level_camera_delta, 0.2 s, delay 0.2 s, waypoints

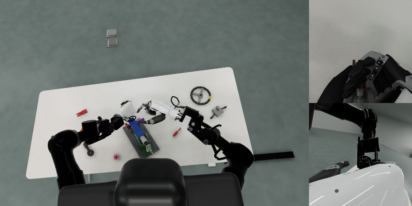R -78 891 336, -88 -5 -48, -43 -35 83, 43, tips -36 113 223, -29 172 204, -40 120 159, -60 125 150, -80 130 142. L -187 1153 465, -17 95 26, 85 1 53, 31, tips 36 120 224, 31 168 207, 41 123 159, 61 128 151, 82 135 145. Camera 1224, -1 91 41, 100 2 0

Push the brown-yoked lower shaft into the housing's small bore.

R500500499500500500502t500501500i500500500m500500500l500500500 L501499498500500500469t500500500
